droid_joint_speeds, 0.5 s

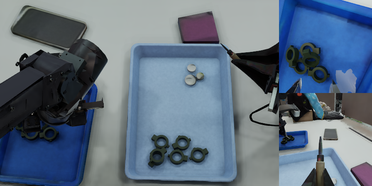R joints -4 125 62 64 -76 -1, 459 -174 120, 33 95 -1, 95 -33 -3, 10. L joints -28 113 87 -59 -23 -39, 377 168 61, 22 31 -93, 24 -94 -25, 41. Camera 12 -18 860, 46 3 -89, 0 -100 -3

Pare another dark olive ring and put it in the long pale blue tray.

[0.00, 0.00, 0.00, 0.00, 0.00, 0.00, 1.00, 0.03, -0.02, -0.06, 0.06, -0.05, -0.01, 0.56]
